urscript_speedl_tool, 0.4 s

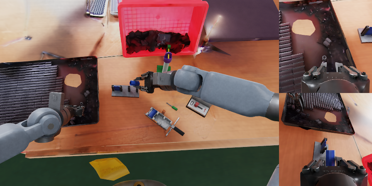R -13 777 419, -63 70 33, 3 -40 92, 26. L -266 842 325, 10 86 51, 99 -5 -12, 24. Camera 901, 1 90 43, 100 -1 0

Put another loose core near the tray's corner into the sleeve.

speedl(in_tool([-0.004, -0.025, -0.013, 0.28, -0.31, -0.22]), a=5) # right
rq_move(255) # right
speedl(in_tool([-0.031, -0.036, 0.002, 0.13, -0.04, -0.01]), a=5) # left
rq_move(196) # left
